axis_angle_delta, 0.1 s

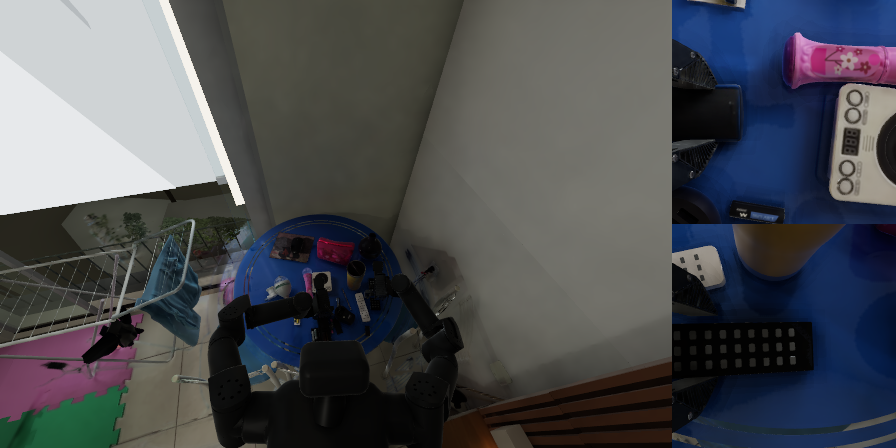R 529 -211 20, 25 0 -97, 0 -100 0, 56. L 424 49 12, 14 3 -99, 22 -97 0, 46. Camera -54 -2 1260, 65 0 -76, 2 -100 2

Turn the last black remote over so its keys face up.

right position: -0.1 0.0 1.3; rotation: 0.89 -0.09 0.45 0.2; gripper: 5.7
left position: 0.0 0.0 0.0; rotation: 0.02 0.71 -0.70 0.1; gripper: 0.1
